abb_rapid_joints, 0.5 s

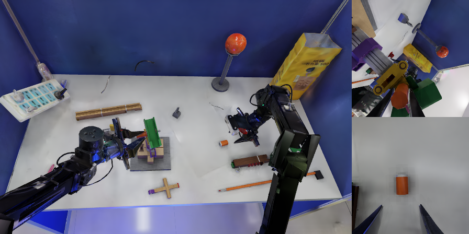R joints -10 134 116 -84 -25 -117, 420 -313 51, -13 45 -89, 97 23 -3, 45. L joints -26 88 44 24 25 -119, 368 43 164, 57 -75 -34, 67 18 72, 16. Camera -2 9 853, 54 -10 -84, -6 -99 8
T_ROB_R: MoveAbsJ [-10.1,134.0,116.4,-83.8,-25.2,-117.4], vmax, fine, tool0;
T_ROB_R: g_MoveTo 45.1;
T_ROB_L: MoveAbsJ [-26.4,87.9,43.6,24.4,25.4,-118.6], vmax, fine, tool0;
T_ROB_L: g_MoveTo 16.4;

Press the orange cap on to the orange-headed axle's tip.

T_ROB_R: MoveAbsJ [-9.4,134.0,115.9,-84.1,-27.4,-119.5], vmax, fine, tool0;
T_ROB_R: g_MoveTo 45.7;
T_ROB_L: g_MoveTo 2.4;
